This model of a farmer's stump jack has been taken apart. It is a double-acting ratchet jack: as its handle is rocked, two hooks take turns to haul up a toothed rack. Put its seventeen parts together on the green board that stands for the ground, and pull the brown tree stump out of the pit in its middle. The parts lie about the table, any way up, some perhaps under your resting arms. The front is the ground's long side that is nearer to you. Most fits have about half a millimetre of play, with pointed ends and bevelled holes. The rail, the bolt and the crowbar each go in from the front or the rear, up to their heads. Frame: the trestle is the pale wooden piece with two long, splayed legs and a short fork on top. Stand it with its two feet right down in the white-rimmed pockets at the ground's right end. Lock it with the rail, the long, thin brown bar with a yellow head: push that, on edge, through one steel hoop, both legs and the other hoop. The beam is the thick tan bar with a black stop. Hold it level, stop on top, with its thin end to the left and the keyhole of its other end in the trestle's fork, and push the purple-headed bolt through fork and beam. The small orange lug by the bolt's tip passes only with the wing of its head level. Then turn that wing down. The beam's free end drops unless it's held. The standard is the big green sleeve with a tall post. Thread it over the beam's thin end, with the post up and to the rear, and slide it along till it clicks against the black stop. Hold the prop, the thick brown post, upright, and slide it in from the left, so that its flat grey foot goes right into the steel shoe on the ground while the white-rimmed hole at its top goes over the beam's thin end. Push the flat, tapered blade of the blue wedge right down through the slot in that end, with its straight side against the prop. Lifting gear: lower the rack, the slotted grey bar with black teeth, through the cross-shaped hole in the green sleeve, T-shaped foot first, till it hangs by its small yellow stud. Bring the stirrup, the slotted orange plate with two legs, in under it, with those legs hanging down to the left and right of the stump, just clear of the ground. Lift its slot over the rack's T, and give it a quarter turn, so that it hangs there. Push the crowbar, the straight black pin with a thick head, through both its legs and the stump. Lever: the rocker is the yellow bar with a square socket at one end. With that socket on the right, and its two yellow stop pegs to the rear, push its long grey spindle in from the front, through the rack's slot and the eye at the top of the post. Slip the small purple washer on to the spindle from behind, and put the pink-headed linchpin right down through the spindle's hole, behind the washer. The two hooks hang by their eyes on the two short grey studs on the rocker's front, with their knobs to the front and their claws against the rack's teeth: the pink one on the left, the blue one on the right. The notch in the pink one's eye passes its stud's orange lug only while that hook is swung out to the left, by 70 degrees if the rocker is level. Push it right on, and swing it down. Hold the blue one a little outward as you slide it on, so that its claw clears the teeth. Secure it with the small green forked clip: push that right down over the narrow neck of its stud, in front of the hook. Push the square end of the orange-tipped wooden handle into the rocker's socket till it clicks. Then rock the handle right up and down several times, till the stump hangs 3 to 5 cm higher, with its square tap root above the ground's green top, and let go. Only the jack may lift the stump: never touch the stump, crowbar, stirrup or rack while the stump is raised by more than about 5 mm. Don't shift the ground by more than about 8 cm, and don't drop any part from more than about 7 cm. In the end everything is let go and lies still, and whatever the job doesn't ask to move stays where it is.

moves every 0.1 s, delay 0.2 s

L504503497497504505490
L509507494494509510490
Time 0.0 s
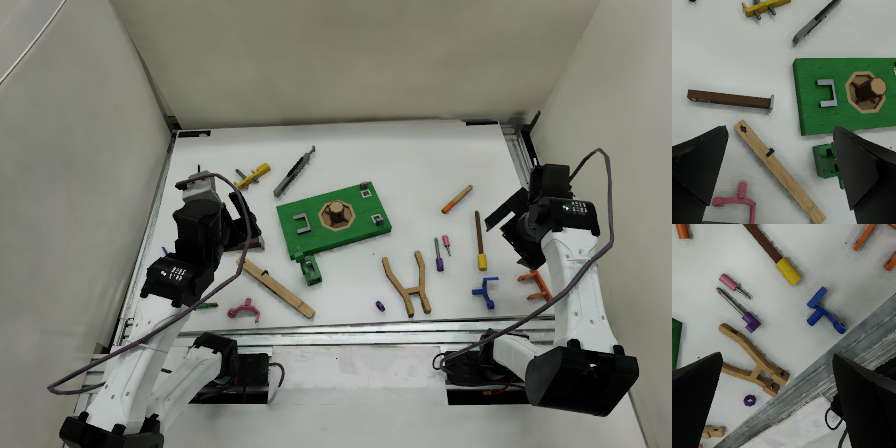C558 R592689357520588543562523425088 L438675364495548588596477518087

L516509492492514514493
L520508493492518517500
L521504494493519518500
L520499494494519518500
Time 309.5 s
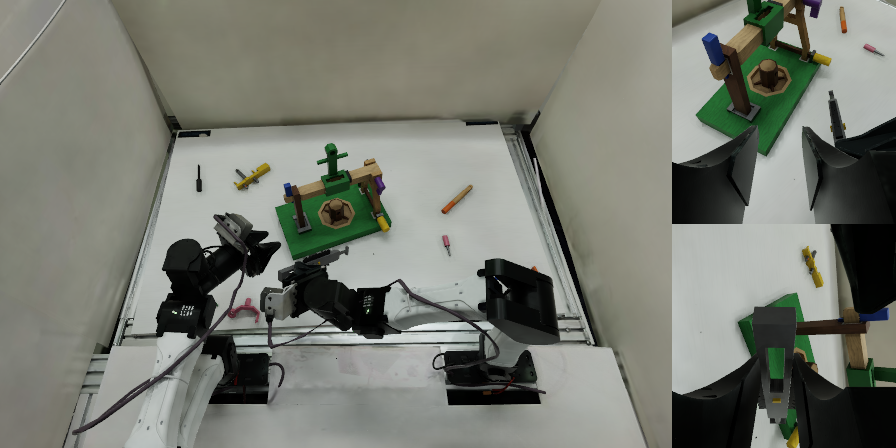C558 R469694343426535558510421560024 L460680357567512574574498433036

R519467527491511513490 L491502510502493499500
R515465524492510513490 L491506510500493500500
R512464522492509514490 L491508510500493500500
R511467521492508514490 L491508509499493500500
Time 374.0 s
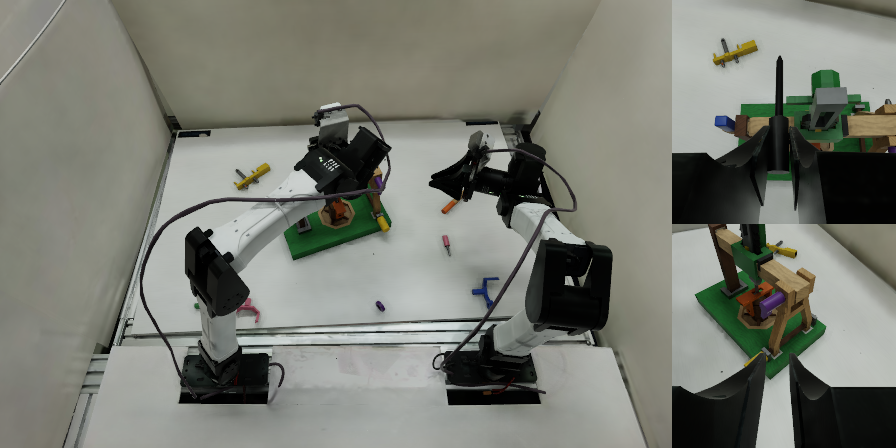C558 R551676395407504538538501593018 L487663393465539585593508535016

L502493473505500512490
L504496473505500512490
L506499474504501512490
L510511478503501512490
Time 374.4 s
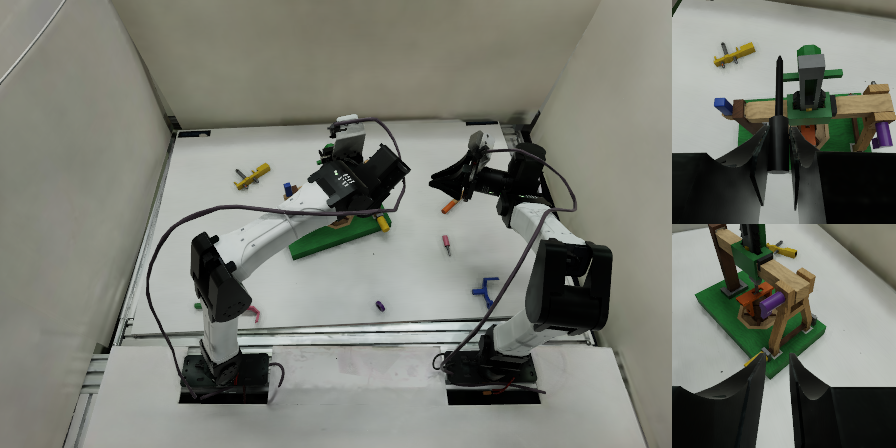C558 R551676395407504538538501593018 L493661385468534588595509531016

L511522485501500512490
L511532491500499512490
L510539493499499513490
L504532495499499512490
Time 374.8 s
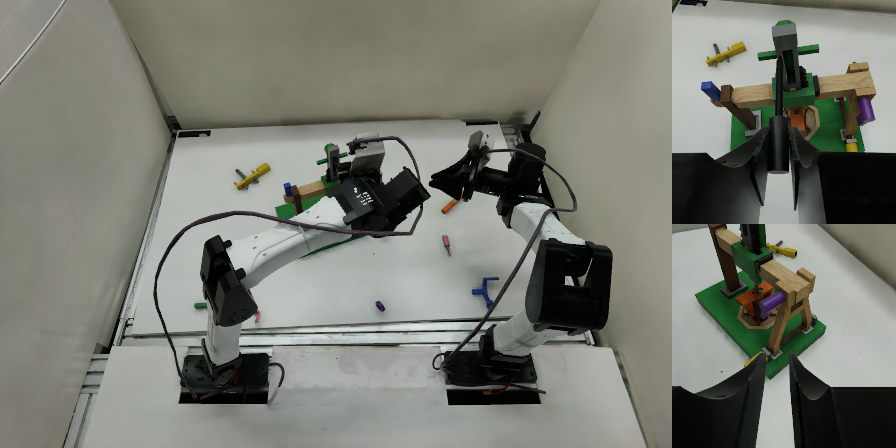C558 R551676395407504538538501593018 L502665380471531590596512527015

L502533494499499511490
L503534494500499511490
L505538493500499510490
L506544492500499511490
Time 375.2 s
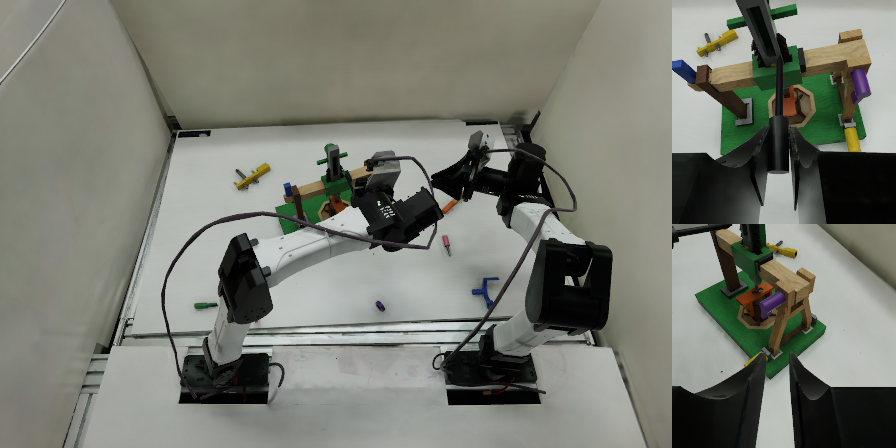C558 R551676395407504538538501593018 L507676378470532590595517525016

L504546492500499511490
L502543492500499510490
L497543493501498510490
L494543493501498511490
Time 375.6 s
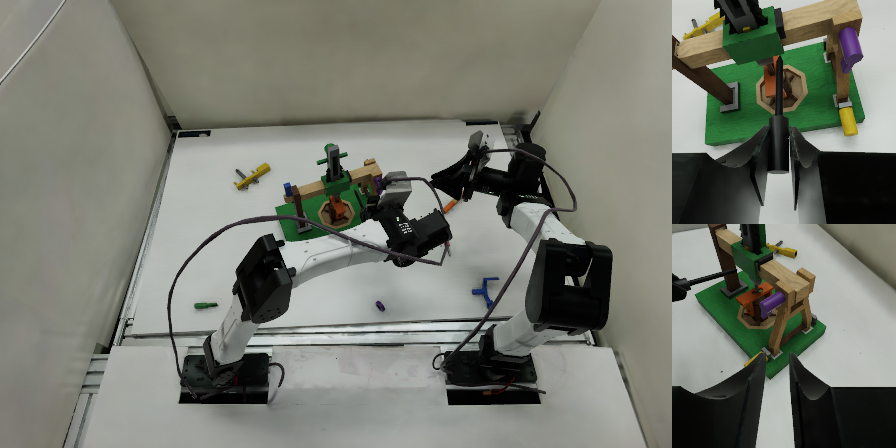C558 R551676395407504538538501593018 L512690376470534589595523523016

L491545493501497511490
L489531495502498511490
L486531496503497510490
L482531496504497510490
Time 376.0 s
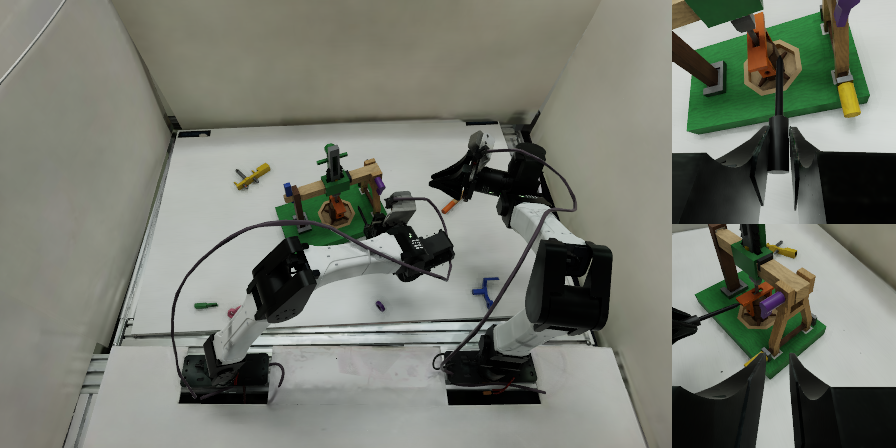C558 R551676395407504538538501593018 L514704374468534588593527524015

L482527497504497510490
L480529500504497511490
L480524502504497511490
L479519504504497511490
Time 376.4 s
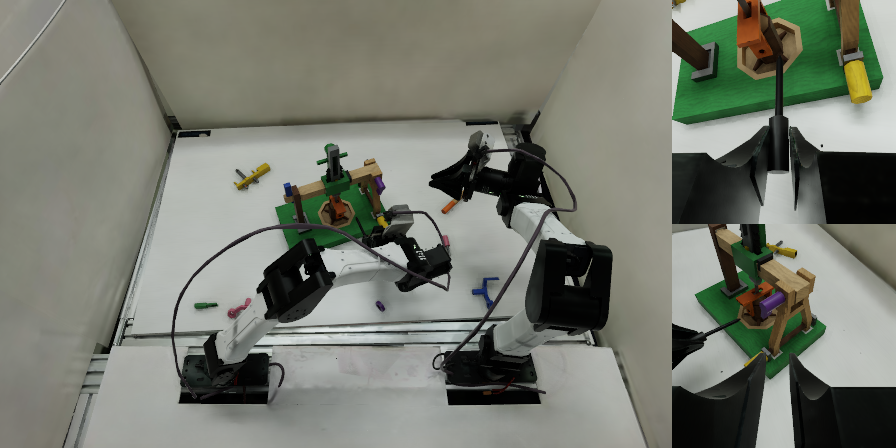C558 R551676395407504538538501593018 L513714373465533587592529526016

L479516505504498511490
L480513504503498511490
L481506504503498510490
L480501506503498510490
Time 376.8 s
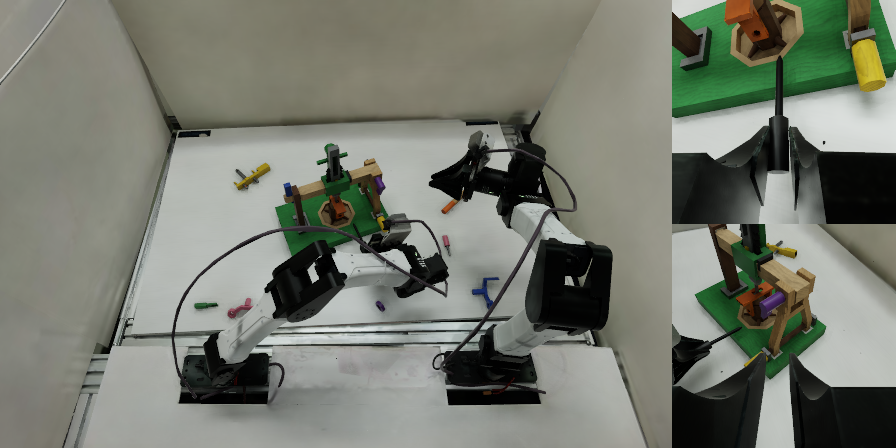C558 R551676395407504538538501593018 L512721373463532587591530528016

L478496508503498510490
L476494510503498510490
L474494511502498511490
L474493510502498511490
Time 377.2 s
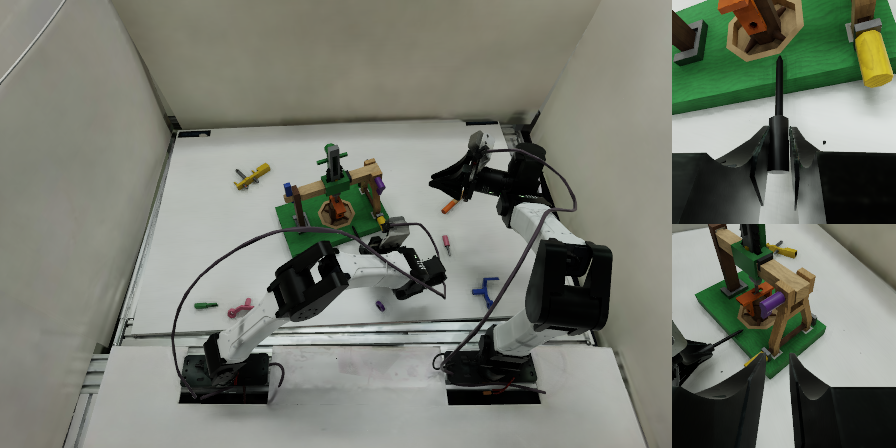C558 R551676395407504538538501593018 L511724373462531587591530530016

L477490509502499511490
L480488506502500510490
L482487504501500510490
L483486503501500510490
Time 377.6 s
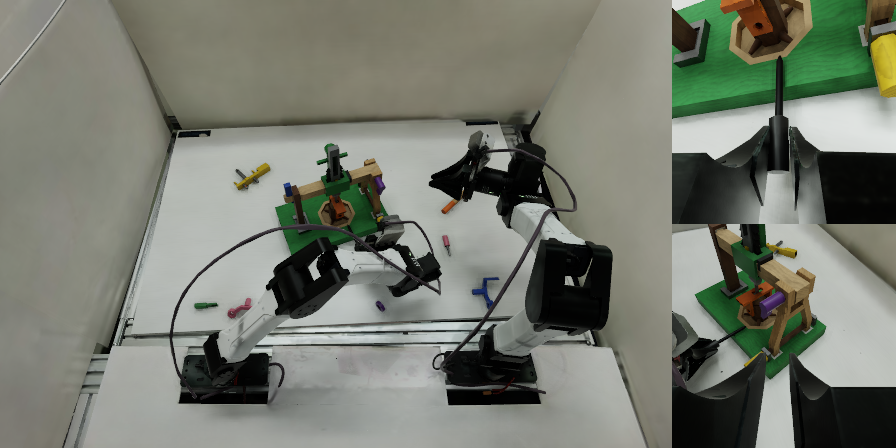C558 R551676395407504538538501593018 L508726376460530587590531531016

L483485502500499509490
L483485502500499509490
L485485502501499508490
L488486501501500506490
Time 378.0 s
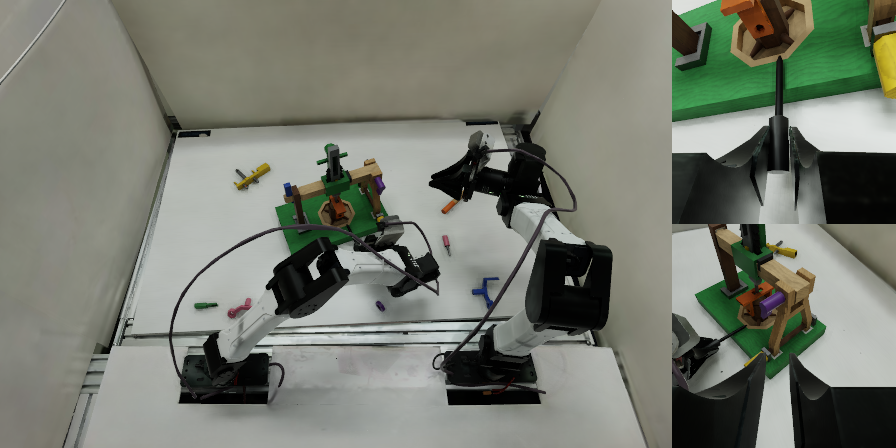C558 R551676395407504538538501593018 L507726376459529587589533531016

L493489500501500504490
L497494500
hold
L502502500
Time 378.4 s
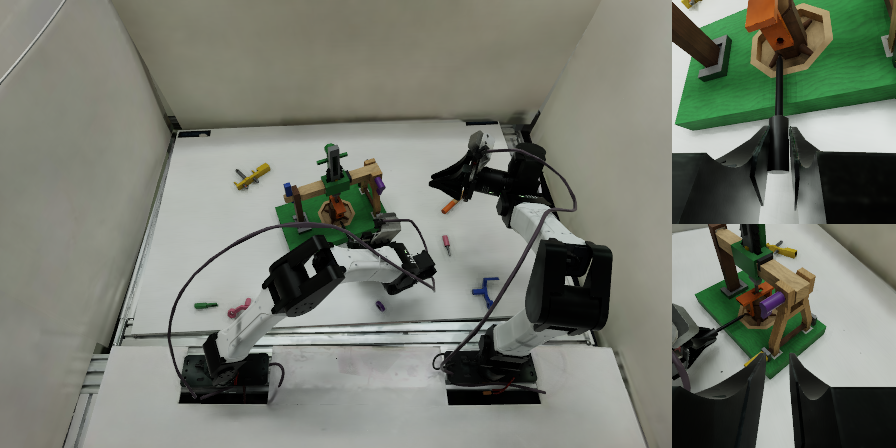C558 R551676395407504538538501593018 L504722376457526587587538532016

L503502500
L503502500
L503502501
L503502501
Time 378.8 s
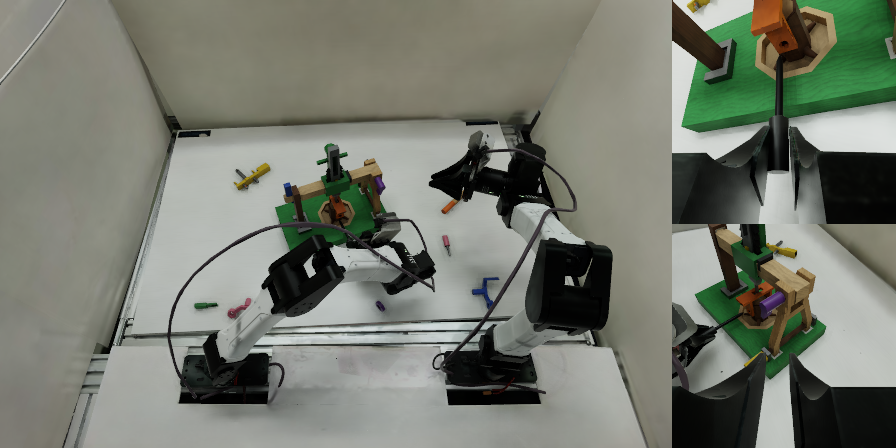C558 R551676395407504538538501593018 L503721376457526587586539531016

L503502501
L503503500
L502503500
L502504500
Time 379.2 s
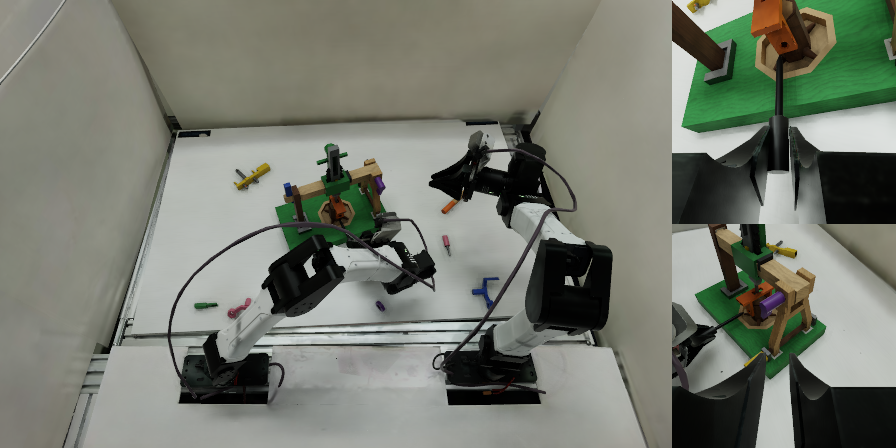C558 R551676395407504538538501593018 L504721376457526587587539532016

L501504500
L501504500
L502503502502501500490
L503502504504502500490
L502501504504502500490
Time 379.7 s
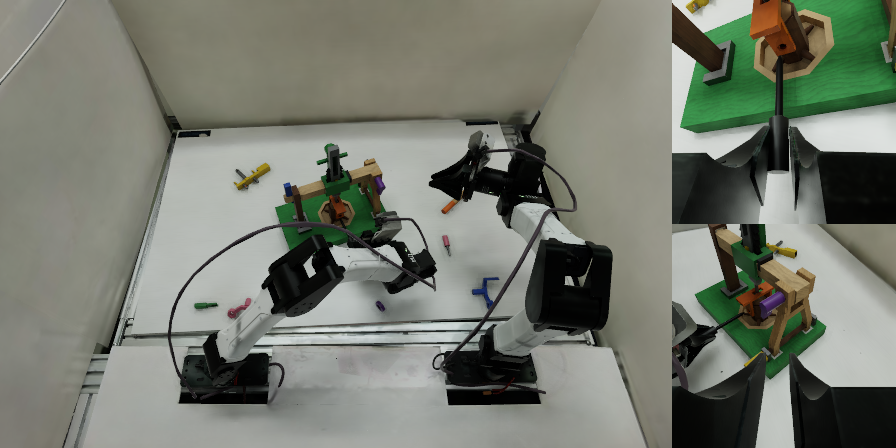C558 R551676395407504538538501593018 L504721376457526587587538532016

L497503503503502503490
L492503501502502505490
L492501500502502505490
L493498500501501504490
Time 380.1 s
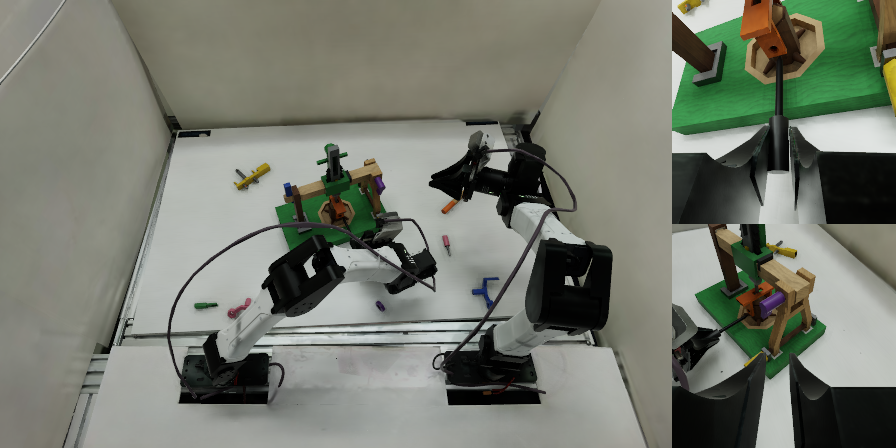C558 R551676395407504538538501593018 L505723377459524588588535531016

L496493501
L496491501
L496491501
L496491501
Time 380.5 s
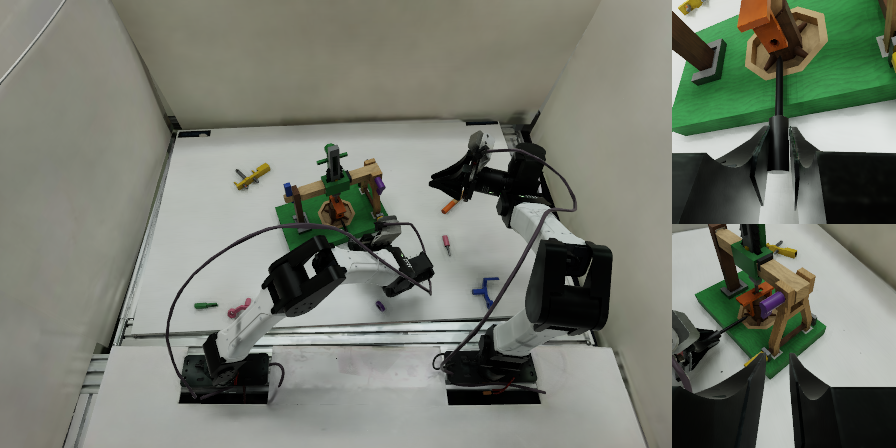C558 R551676395407504538538501593018 L504724377459523588588537531016

L496492500
L497493500
L498494500
L498496500
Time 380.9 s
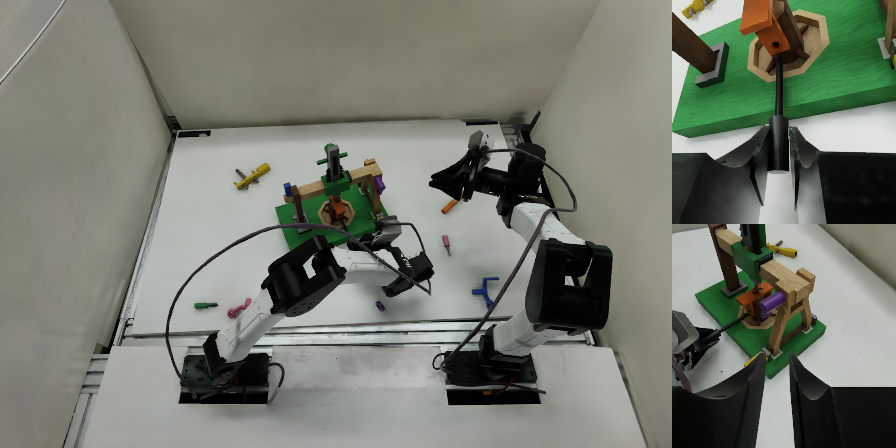C558 R551676395407504538538501593018 L504723377459522589587538531016

hold
hold
hold
hold
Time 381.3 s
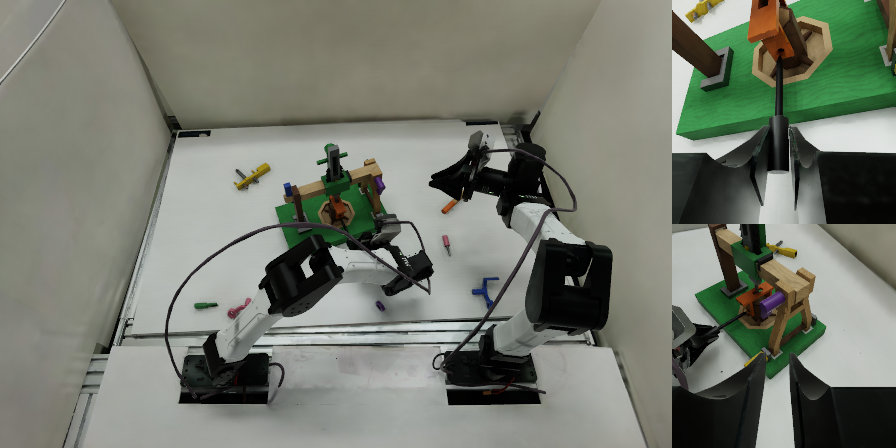C558 R551676395407504538538501593018 L503722378459521589587538531016

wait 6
L501501502
L501501504
L500501505
L500501506
L499501505
L499500504
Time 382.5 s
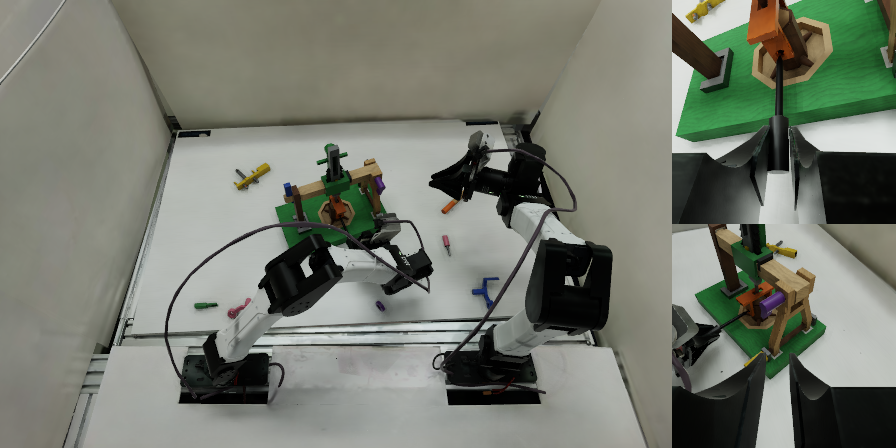C558 R551676395407504538538501593018 L503722379459521589587539531016

L499499503
L500497502
L501497502
L501498502
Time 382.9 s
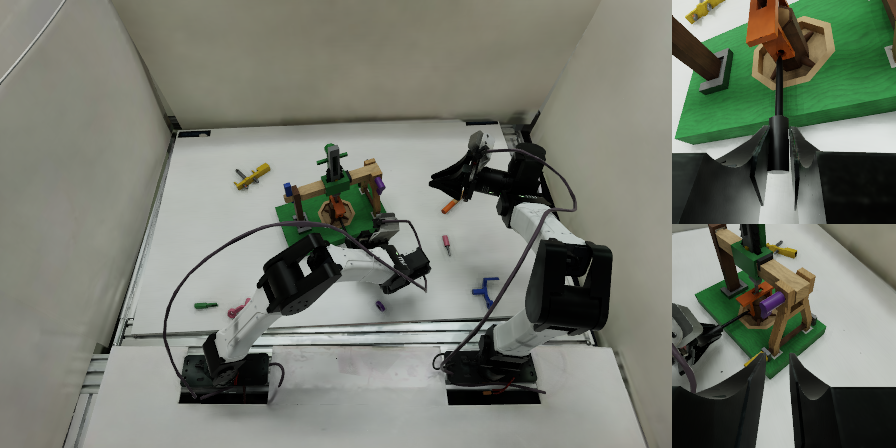C558 R551676395407504538538501593018 L502723379459521589587539531016

L501498501
L501498502
L501498501
hold
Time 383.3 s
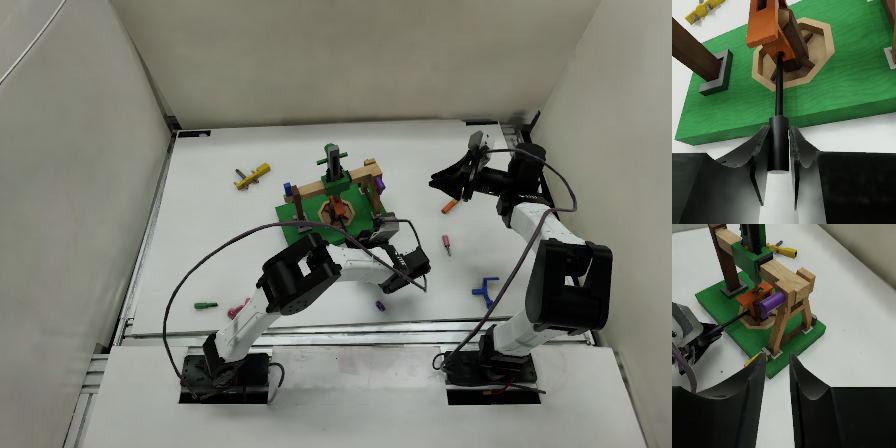C558 R551676395407504538538501593018 L502722379459521589587539531016

hold
hold
hold
hold
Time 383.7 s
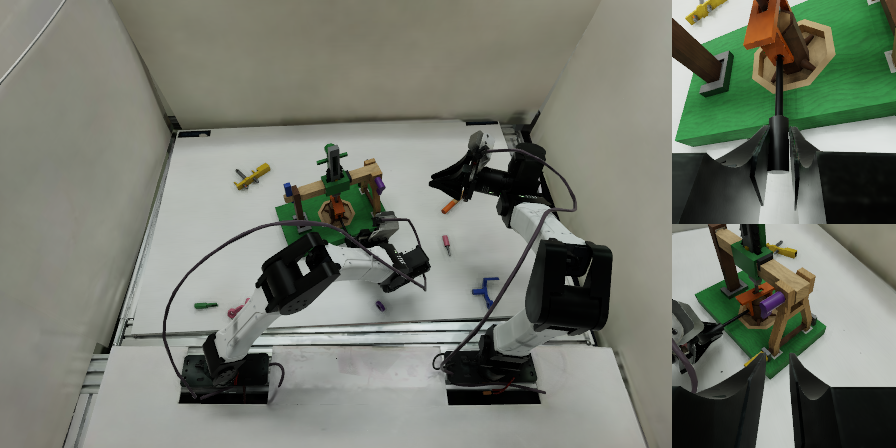C558 R551676395407504538538501593018 L502722380459521589587539531016

L501501503
L502501506
L503501509501501499490
L502501510
L500501513
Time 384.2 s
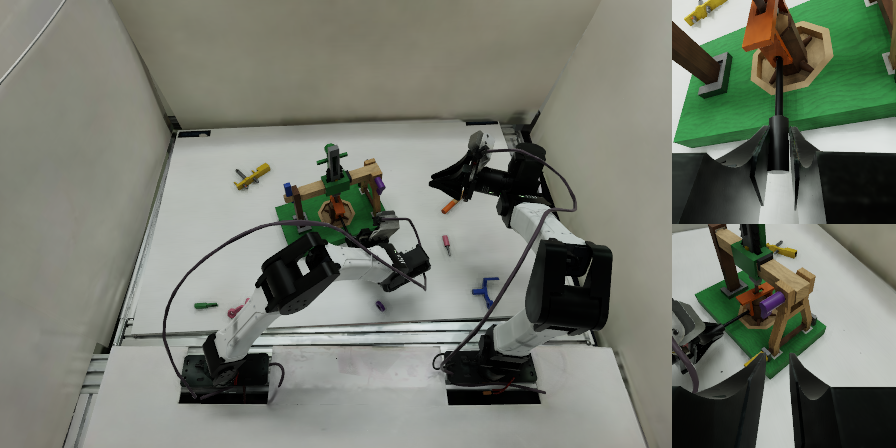C558 R551676395407504538538501593018 L503722381459521589587538531015

L499500515
L496501518
L496501519
L496502518
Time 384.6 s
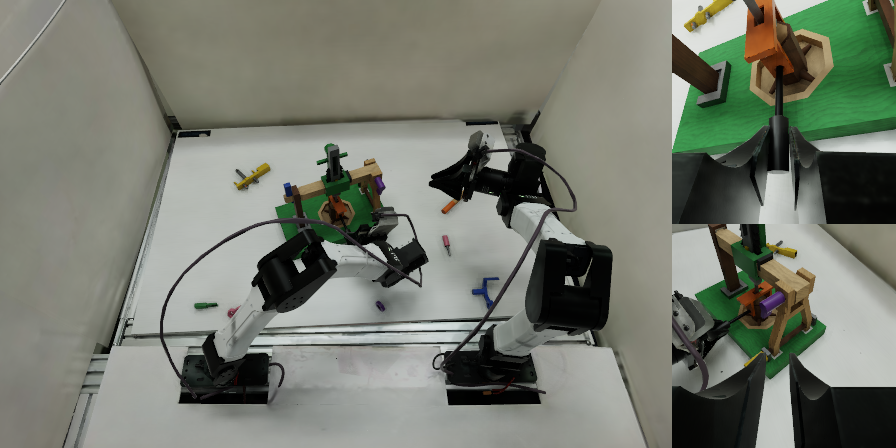C558 R551676395407504538538501593018 L501722385459520589587539531016

L497502517
L498502515
L499502513
L500501512
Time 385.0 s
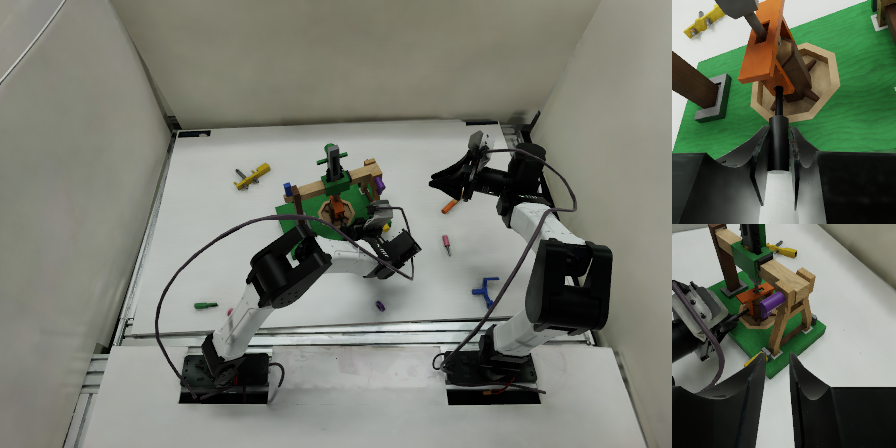C558 R551676395408504538538501593018 L499722389459520589587538532016

L501501511
L500502511
L499502512
L498502514500500497490
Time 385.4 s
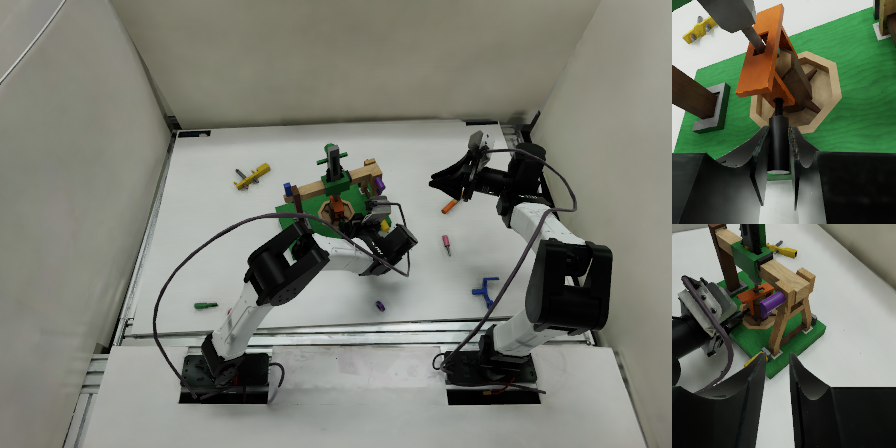C558 R551676395408504538538501593018 L498721391459520589586541531016

L498502514500500496490
L496502515501499495490
L495503515501499495490
L495503516501498494490
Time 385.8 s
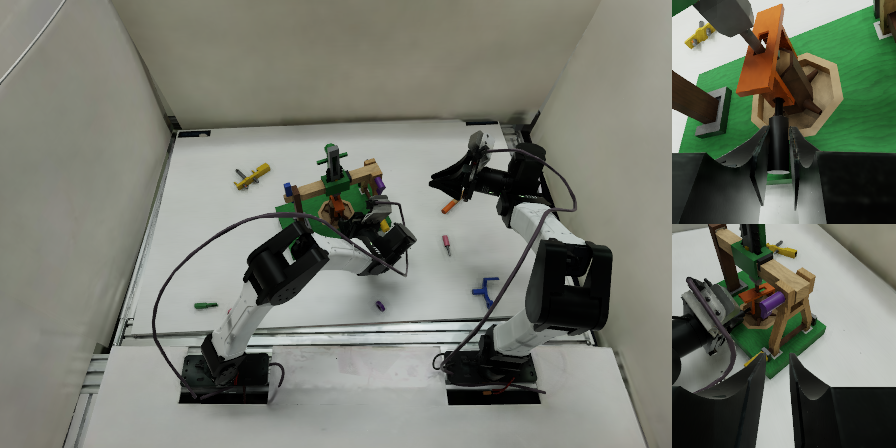C558 R551676395408504538538501593018 L498721392459520589585543529016

L495502516502498493490
L495503515502498493490
L495503515502498493490
L495502515502498493490
